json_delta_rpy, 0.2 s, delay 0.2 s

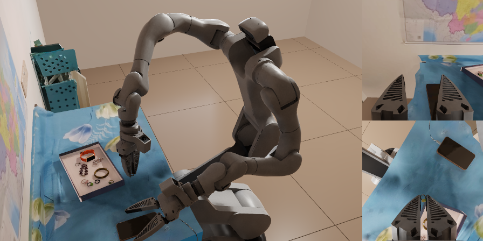R 366 54 72, 5 4 -100, 82 56 6, 19. L 423 336 96, 93 0 -38, 0 -100 0, 119. Base. Camera 525 1131 1060, -27 -78 -56, -95 33 0

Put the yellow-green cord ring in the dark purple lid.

{"right": {"position": {"x": 12.6, "y": -1.7, "z": 0.4}, "rotation": {"roll": 0.6, "pitch": -1.1, "yaw": -1.8}, "grip": 0.12}}
